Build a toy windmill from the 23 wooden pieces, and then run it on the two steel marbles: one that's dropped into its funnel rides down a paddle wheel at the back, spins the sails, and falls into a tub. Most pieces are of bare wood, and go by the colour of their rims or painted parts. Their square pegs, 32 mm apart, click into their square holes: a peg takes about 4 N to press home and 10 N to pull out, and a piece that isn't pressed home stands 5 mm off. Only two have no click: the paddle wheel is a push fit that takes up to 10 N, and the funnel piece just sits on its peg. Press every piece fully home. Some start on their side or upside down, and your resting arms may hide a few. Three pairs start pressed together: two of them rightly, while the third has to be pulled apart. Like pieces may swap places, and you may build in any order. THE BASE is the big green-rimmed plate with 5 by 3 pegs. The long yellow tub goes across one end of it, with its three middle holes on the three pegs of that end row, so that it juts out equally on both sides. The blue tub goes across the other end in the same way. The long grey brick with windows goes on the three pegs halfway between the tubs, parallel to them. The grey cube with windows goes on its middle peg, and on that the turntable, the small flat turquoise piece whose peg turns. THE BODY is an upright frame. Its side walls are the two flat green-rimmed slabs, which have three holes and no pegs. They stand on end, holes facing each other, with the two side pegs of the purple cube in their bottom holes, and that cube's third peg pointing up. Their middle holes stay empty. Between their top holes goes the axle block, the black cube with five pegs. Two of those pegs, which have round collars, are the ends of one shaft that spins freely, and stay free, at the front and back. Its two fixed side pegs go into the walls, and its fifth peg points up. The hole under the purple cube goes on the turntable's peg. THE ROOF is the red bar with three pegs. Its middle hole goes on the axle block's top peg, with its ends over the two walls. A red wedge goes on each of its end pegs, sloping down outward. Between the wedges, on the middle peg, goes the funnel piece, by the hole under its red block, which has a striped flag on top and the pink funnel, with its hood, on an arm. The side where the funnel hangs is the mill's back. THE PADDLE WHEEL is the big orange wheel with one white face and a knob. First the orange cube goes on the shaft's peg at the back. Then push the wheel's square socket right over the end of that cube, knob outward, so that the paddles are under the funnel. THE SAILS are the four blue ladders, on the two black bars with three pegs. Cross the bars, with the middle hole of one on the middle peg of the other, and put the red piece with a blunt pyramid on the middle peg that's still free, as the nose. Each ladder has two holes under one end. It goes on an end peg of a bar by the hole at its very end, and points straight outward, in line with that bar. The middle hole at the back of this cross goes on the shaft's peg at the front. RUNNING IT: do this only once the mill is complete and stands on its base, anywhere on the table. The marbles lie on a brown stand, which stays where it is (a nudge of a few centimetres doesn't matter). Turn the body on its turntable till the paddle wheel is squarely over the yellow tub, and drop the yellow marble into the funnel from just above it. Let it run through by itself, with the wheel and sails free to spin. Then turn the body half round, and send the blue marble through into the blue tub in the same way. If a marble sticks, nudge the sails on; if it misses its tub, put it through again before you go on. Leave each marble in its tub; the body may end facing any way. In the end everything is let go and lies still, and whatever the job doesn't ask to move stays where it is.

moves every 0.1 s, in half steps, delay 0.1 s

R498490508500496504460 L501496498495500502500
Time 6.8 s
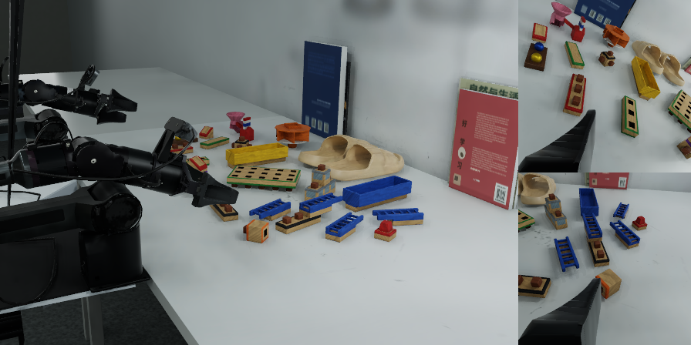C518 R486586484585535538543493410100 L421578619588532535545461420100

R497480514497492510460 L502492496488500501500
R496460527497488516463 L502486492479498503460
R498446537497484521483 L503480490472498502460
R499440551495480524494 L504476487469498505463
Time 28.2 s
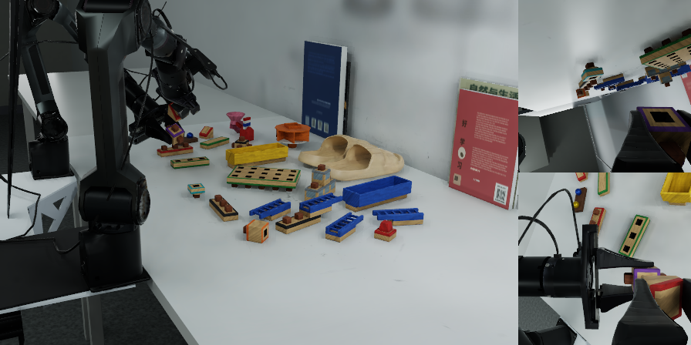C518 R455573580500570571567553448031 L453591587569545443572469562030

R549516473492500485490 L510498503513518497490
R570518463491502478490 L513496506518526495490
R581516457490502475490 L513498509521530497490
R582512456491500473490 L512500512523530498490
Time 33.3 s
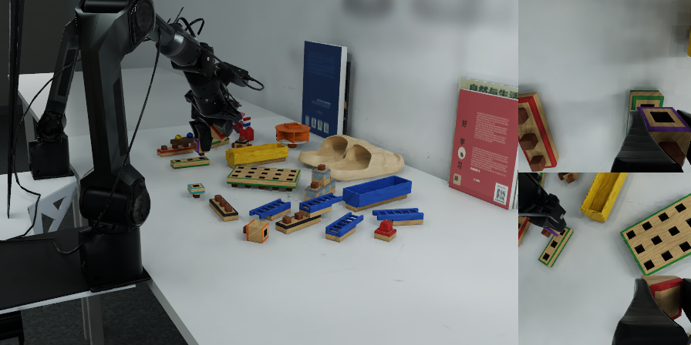C518 R481581565521577561577525442031 L467605620497600500534501406031

L498508499
L496508500
L496506500
L496506500
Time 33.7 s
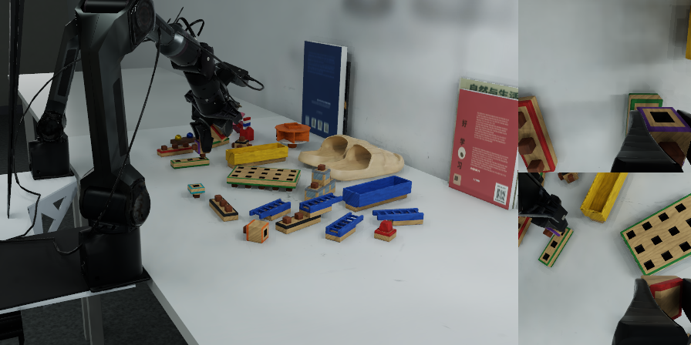C518 R481581565521577561577525442031 L467606620498600500534501406031

L497506501
L497504501
L497504501
L497504501
hold
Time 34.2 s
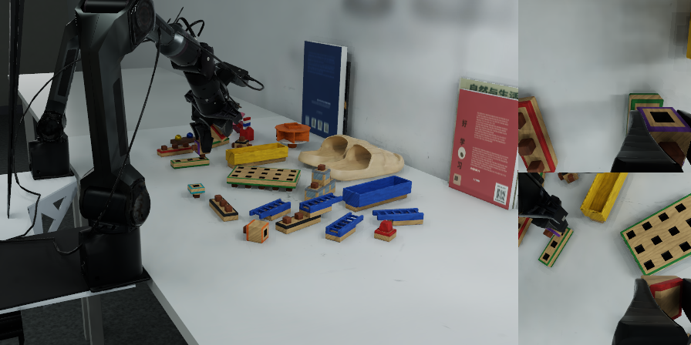C518 R481581565521577561577525442031 L467606620498600500533501406031

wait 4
L500500500
L497502501502498501490
L497504501
L500506500
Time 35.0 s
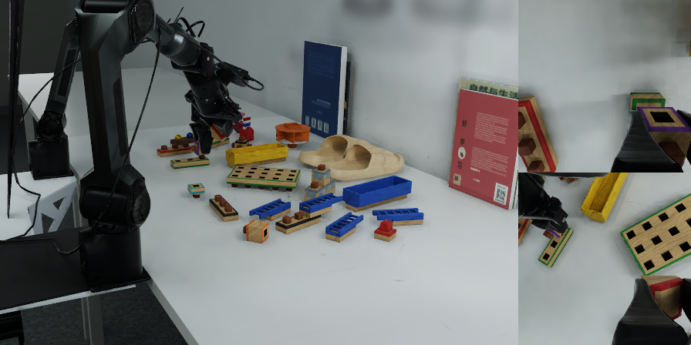C518 R481581565521577561577525442031 L466607620497600500533502406031

L501506498
L501506498
L501508498
L501510498
L499518497499498502490
L496528496498498504490
L491538496496498507490
L487546494497498510490
L485550495497498510490
L487548496497498510490
L487548494497498510490
L497530496498498504490
L505514498499498497490
L504516497
L501520498
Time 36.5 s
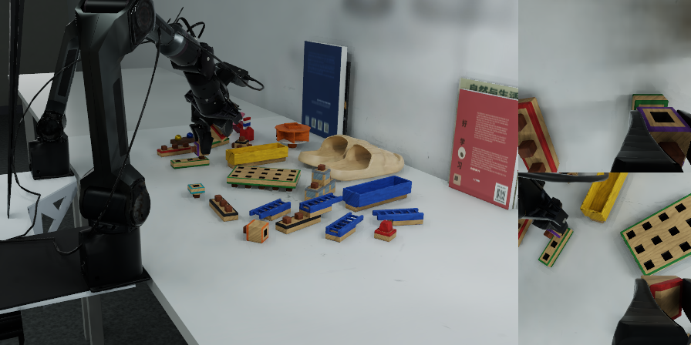C518 R481581565521577561577525442031 L466607621497600501533502406031

L499520497
L499520497
L499520497
L499520497
L499520497
L499520497
L499520497
L499520497
L499520497
L499520497
L499520497
L499504497
L499486497
L499486497
L497484496
L501486498
L501492498
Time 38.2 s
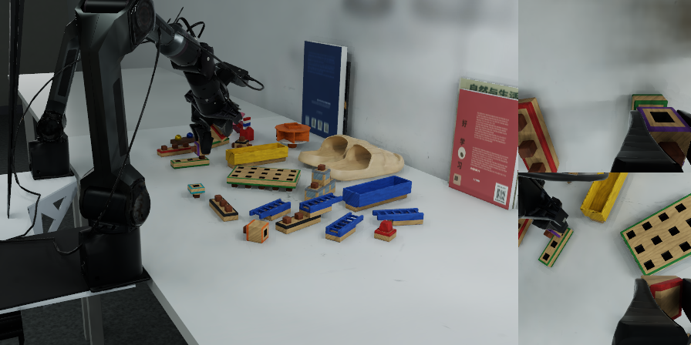C518 R481581565521577561577525442031 L466607621497600501533502406031

L503494499
L503494499
L504494497
L503494499
L501494498
L501494498
L503494499
L503496499
L503496499
hold
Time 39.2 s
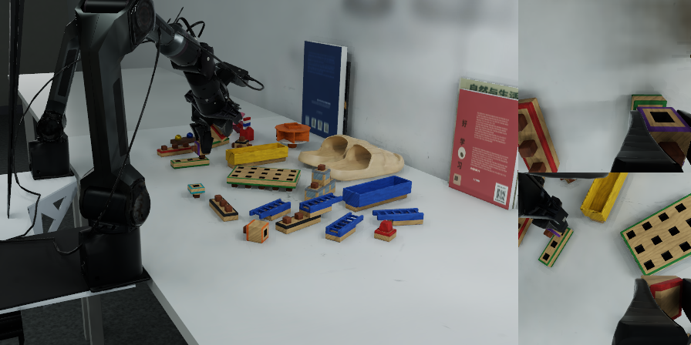C518 R481581565521577561577525442031 L467607621497600501533502406031

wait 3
L499498497
L497498496
hold
L499502497
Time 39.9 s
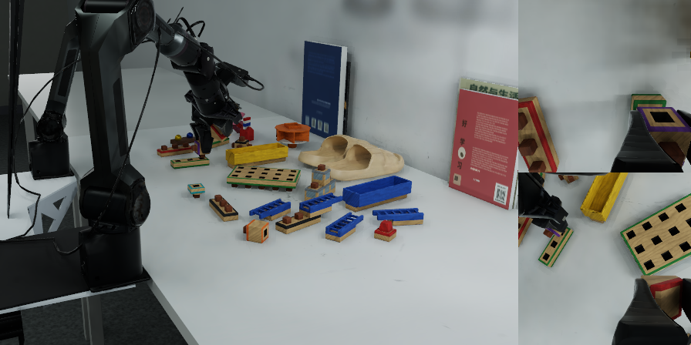C518 R481581565521577561577525442031 L466607621497600501534502406031

hold
hold
hold
hold
hold
hold
L497500496
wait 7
L500502500
L500502500498498499490
L502504501
L502506501
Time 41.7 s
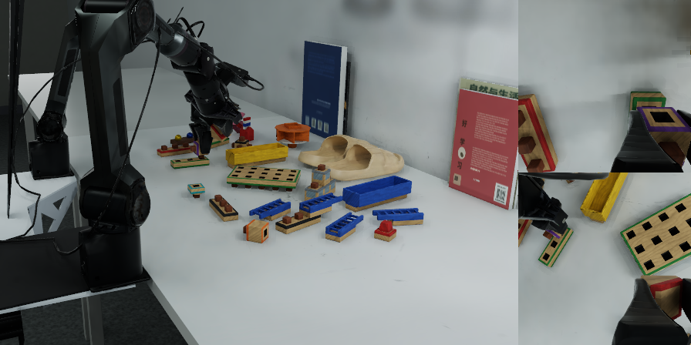C518 R481581565521577561577525442031 L466607620497600500534501406031

L501506503
L499506506
L500504504
L504504502
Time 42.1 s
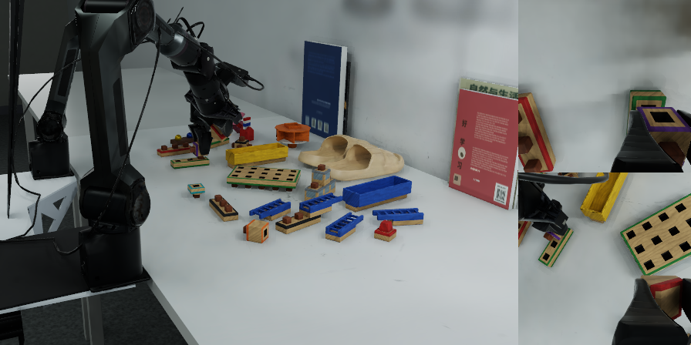C518 R481581565521577561577525442031 L465607620496600500534501406031

L504504502
L506504501
L508504502
L509506504
L508506506
L505506507
L506506505
L507508504
L506508505
L506508505
L506508505
L506508505
L504506504
L503506504
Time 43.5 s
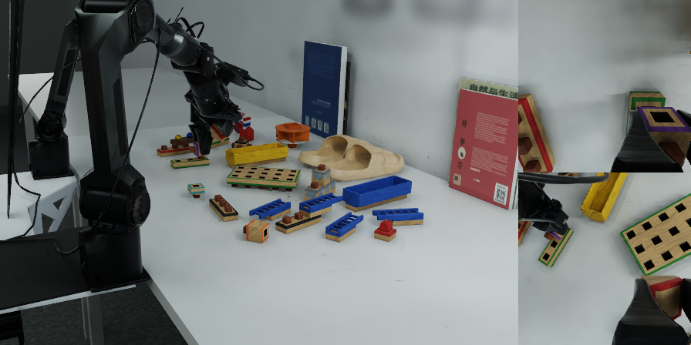C518 R481581565521577561577525442031 L466607620497600500534501406031

L504506502
L504506502
L502506501
L500506500
L500506500
